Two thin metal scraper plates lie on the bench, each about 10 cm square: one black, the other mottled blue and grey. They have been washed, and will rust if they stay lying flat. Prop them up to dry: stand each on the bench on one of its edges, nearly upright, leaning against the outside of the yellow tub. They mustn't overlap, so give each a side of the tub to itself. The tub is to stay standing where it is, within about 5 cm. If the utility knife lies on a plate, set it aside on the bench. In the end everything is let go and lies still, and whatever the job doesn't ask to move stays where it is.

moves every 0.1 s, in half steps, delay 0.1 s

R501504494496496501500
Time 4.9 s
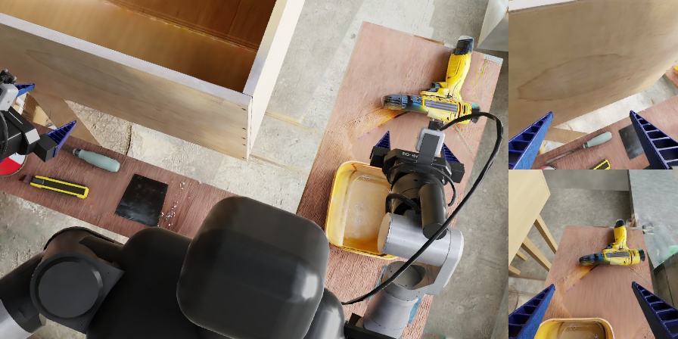C578 R578796327516558580598500480104e554792224 L413767334555558560575497434103e375726228

R502508488494492501500
R508514474488484500500e569484475
R506520465482478501500e590476467
R513522445477474498500
R510522434473468498500
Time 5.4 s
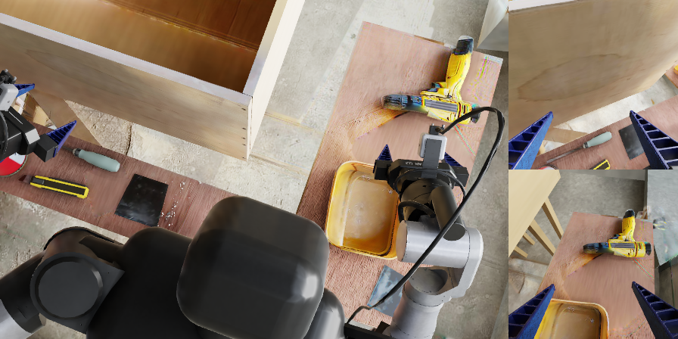C578 R578800319501568573600500498104e567787220 L413767334555558560575497434103e375726228

R514524425471466499500e581456461
R516524422473462496500e586446454
R519532420473462494500
R518538422471462497500
R516542424471462497500e557442466
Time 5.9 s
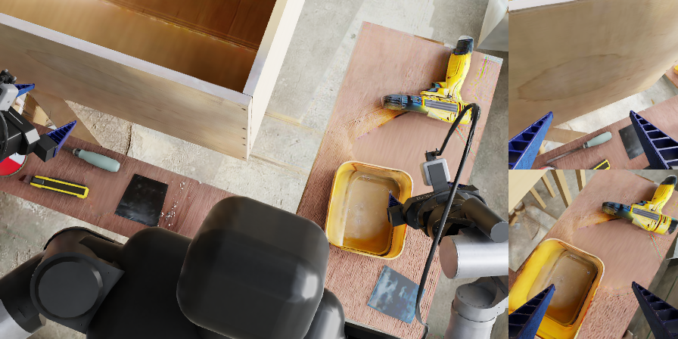C578 R580807299481584551594501534104e584777211 L413767334555558560575497434103e375726228

R514544425473462494500e559436466
R509550419470462491500
R503552420472462488500
R497554417473460486500e530452475
R494554414475462484500e532446471
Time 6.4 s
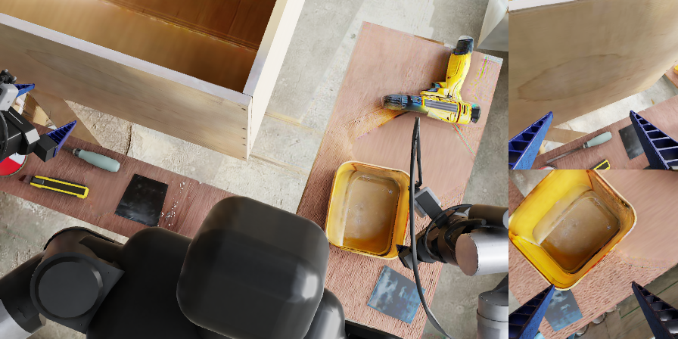C578 R582819280476595521577505564104e593765205 L413767334555558560575497434103e375726228

R485554407478460477500
R477552406482460475500
R472548415486464476500e508470474
R474544425488468478500e511470480
R477538443491474481500
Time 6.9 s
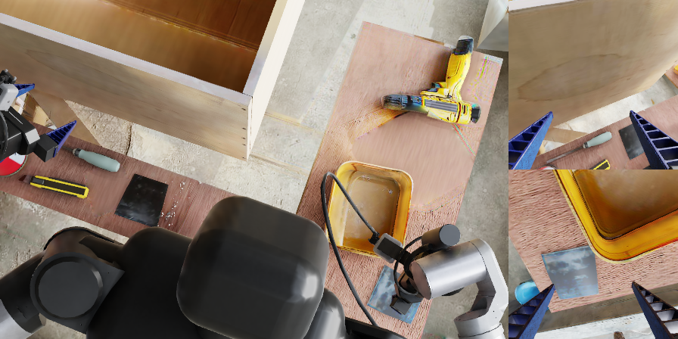C578 R578832258495600501554501584104e596758198 L413767334555558560575497434103e375726228

R477534459496480486500
R486528476496486490500
R488524486497490496500e505498507
R495512497e509492509
R504504497
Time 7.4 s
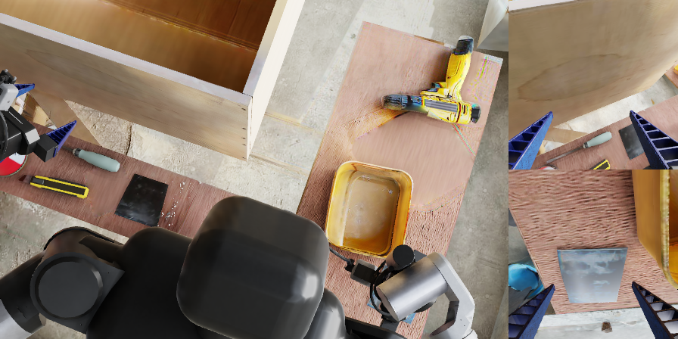C578 R575839252503600499543500590104e596757197 L413767334555558560575497434103e375726228

hold
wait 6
R500504498
R500508498
R500512498
R498512498
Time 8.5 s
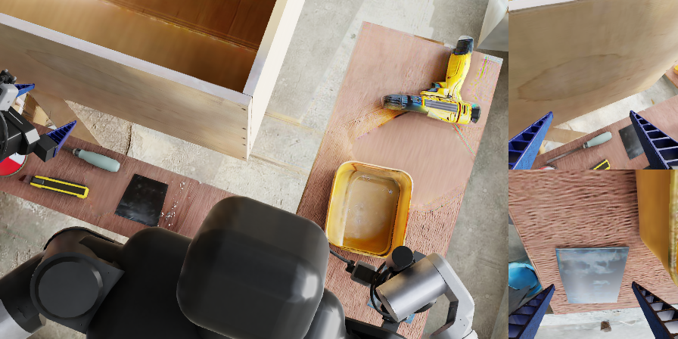C578 R576840253503600499543500590104e596757197 L413767334555558560575497434103e375726228

R496512499e503498508
R496512499e505496507
R500508498
R500506498
R500504500
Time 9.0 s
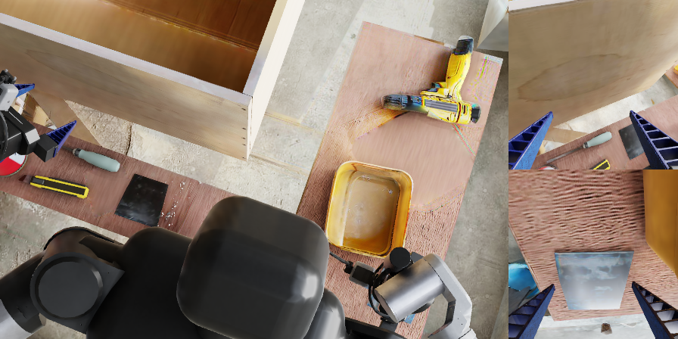C578 R575842252503600499543500590104e597757198 L413767334555558560575497434103e375726228

R500504500
R498506500
R498506500
R496504501
R498504500
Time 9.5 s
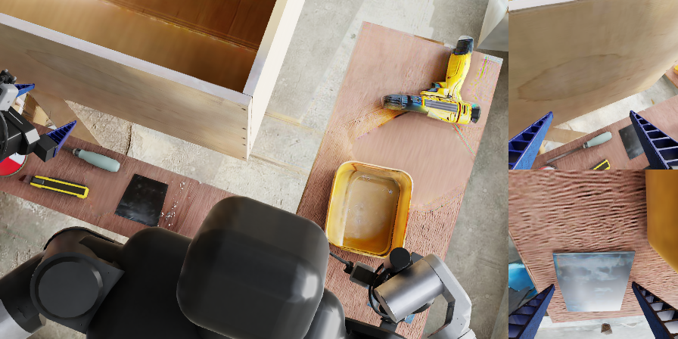C578 R575843252503600499543500590104e597757198 L413767334555558560575497434103e375726228

R498506500
R500500500
hold
R500498500
hold
R500500498
R498502498
hold
hold
hold
hold
R498502500
R500504500
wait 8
R500500500498500498500
R500496500
R500500498
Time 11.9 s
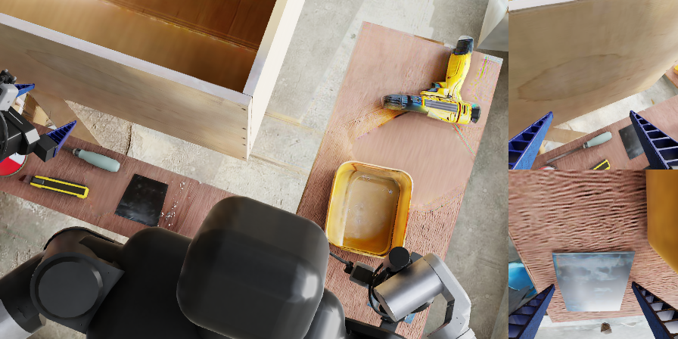C578 R576843252504600498543500590104e596757198 L413767334555558560575497434103e375726228

R498504498
R498504500
hold
hold
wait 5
R498502498498500500467
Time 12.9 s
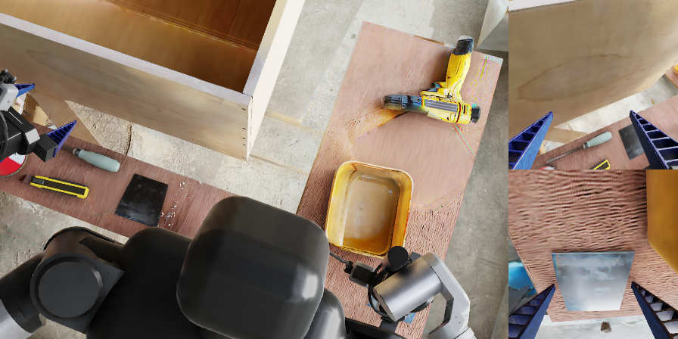C578 R576843252504600498543500590103e596758199 L413767334555558560575497434103e375726228

R498502498498500500467
R497502496500500502479
R497502496500500502485
R497502496498500500485
R497502496498500500485
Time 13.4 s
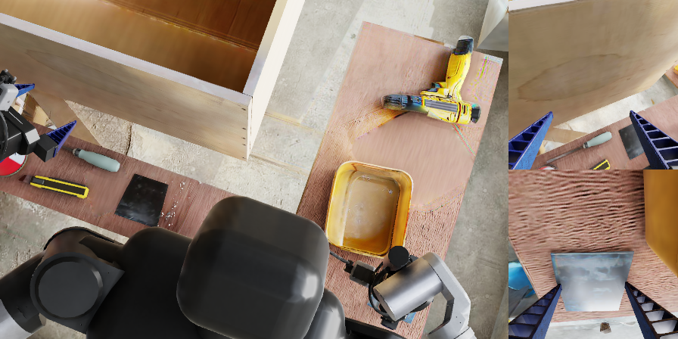C578 R576843253504600498543500590086e596757199 L413767334555558560575497434103e375726228

R497502496
R497502496
R497502496
R497502496
R497502496
R497502496
R497502496
R497502496
R497492494501504504490
R499480492501508506490
R500470490506514509490
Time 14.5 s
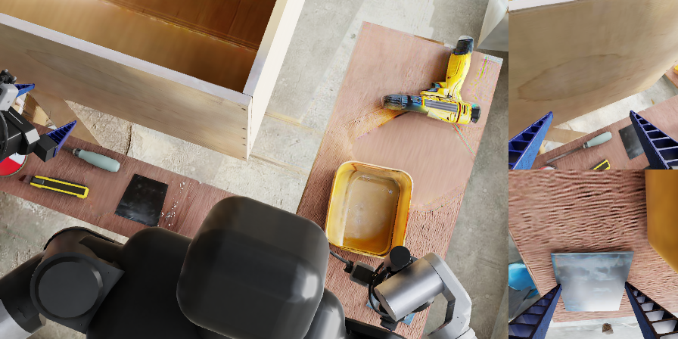C578 R575842251502600498546501589086e597755196 L413767334555558560575497434103e375726228

R500468488508520513490
R501474482511526516490
R499478484515532518490
R497482484517536519490
R494484489520536521490
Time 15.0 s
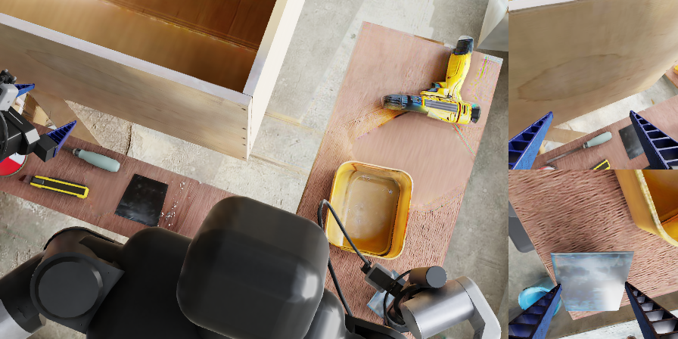C578 R574836249487598512567500575086e595743184 L413767334555558560575497434103e375726228

R491486497522536521490
R490488504523538519490
R487490510525536516490
R484490513525536516490
R479488520527536516490
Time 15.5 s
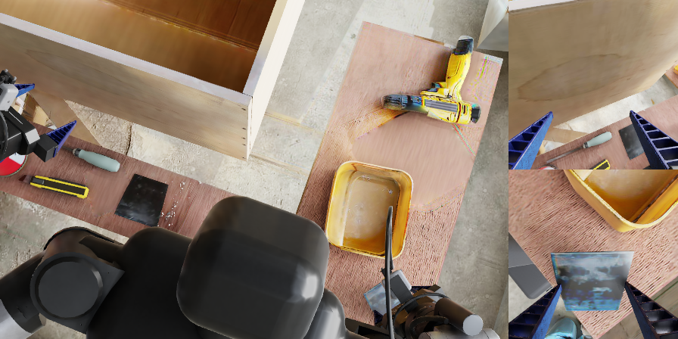C578 R570832251478589539587500550086e580738168 L413767334555558560575497434103e375726228

R478486524531536513490
R472486529530534511490
R468486529532534511490
R467484534534532509490
R466486530534532509490
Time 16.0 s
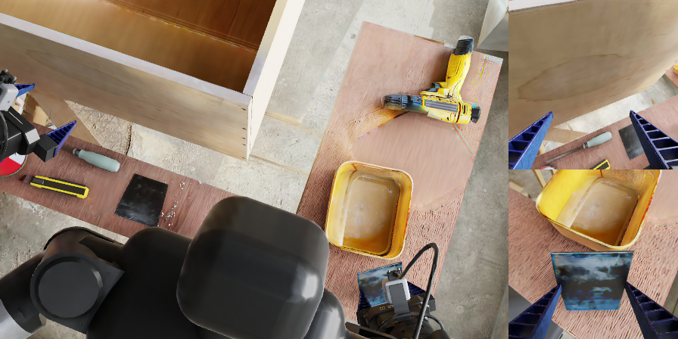C578 R564829259487571569598498520086e562740158 L413767334555558560575497434103e375726228

R468488527535532506490
R467492522535532506490
R468496517535530504490
R467500511535528501490
R471504509530522499490e502542514
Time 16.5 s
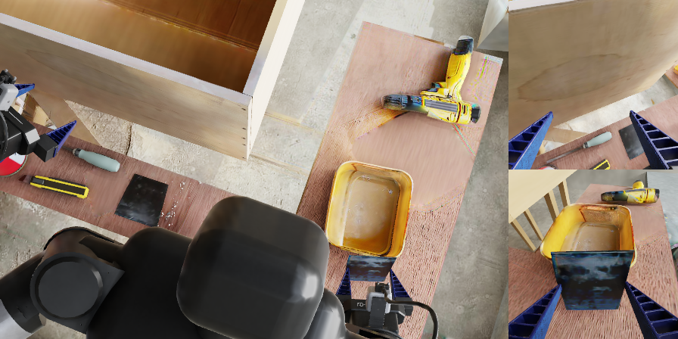C578 R558825266510543590600498491086e554744157 L413767334555558560575497434103e375726228

R475508506526518500490e478550512
R489510508520514499490
R493514507516510499490
R500516512508504499490
R500520514
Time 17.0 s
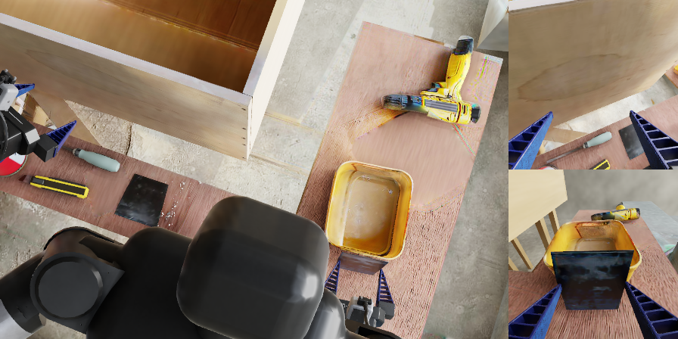C578 R554828268520528594598499480086e553753160 L413767334555558560575497434103e375726228

R504514514
R506510509
R503508506
R503506506
R501502504
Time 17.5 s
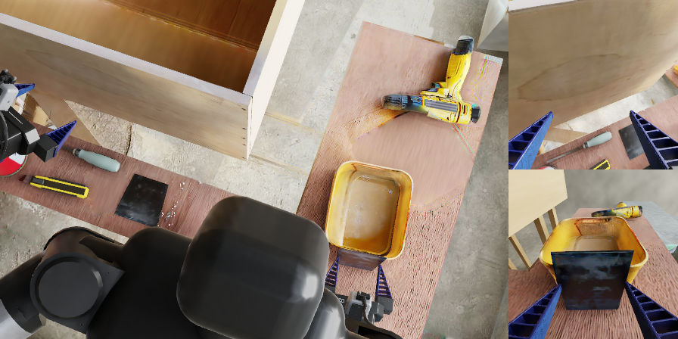C578 R555830270519528594598499480086e553757162 L413767334555558560575497434103e375726228

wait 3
R502502502
R502504502
R502504502500500500518
R500504500500500500518
R500502498500502500514
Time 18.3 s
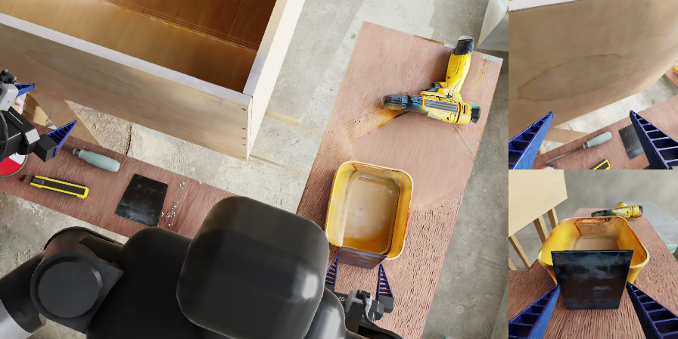C578 R555831271519528594598499480101e553757162 L413767334555558560575497434103e375726228

hold
hold
hold
hold
R499496492 L498510498496500503500
R497492484 L495520497493498505500
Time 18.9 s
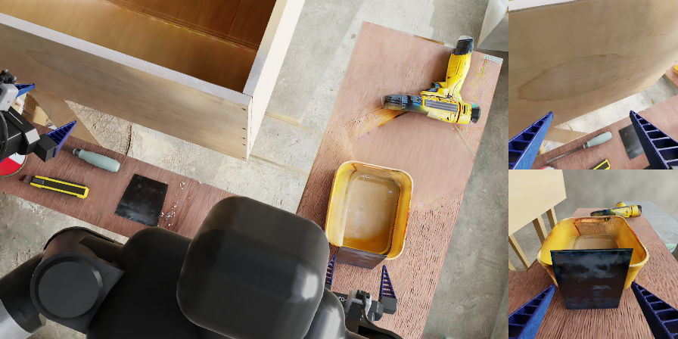C578 R555831270521527594598499479103e553756162 L413768334555559560575497434103e375725228

R494490473 L492544489484496513500
R491488467 L489560482478496516500
R489486457 L487582470473494521500e495460517
R488484451 L483596460469490523500e496452523
R488486451 L491598455465492524500
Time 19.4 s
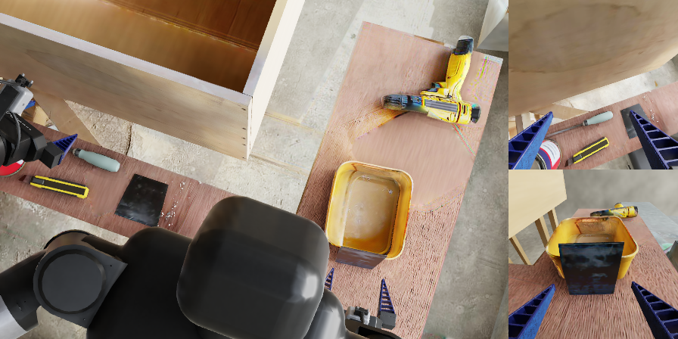C578 R553827261521527594598499479103e554751160 L409785329540577549580497440103e373716235

R488488453 L490600453461490524500
R492492463 L497596454461490524500
R494496475 L501590453459492523500
R498498488 L511586456459492521500
R499500496 L513586457459488521500
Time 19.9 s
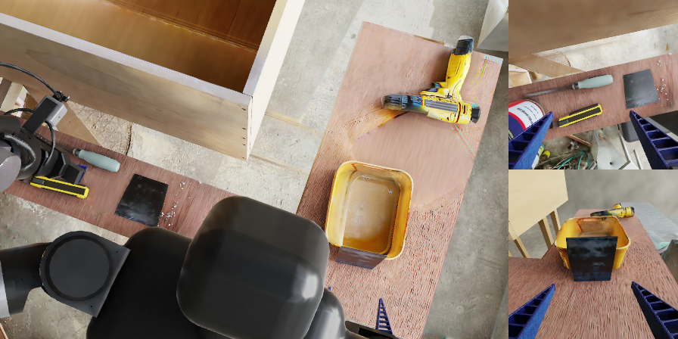C578 R551825253521527594598499479103e555746158 L409809318518596521587495450103e373705259

L533586452460486519500
L549586450462486518500
L571576452472490515500
L584566458484490513500
L587550460495492507500
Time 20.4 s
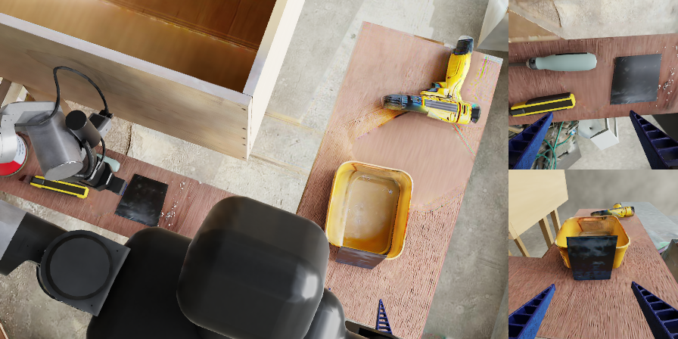C578 R551825253520527594598499479103e555746158 L424829308502600496594496465103e382709296

L584538466501496504500
L569530475502498502500
L552528482504500501500
L526524488
L513520492500500502500
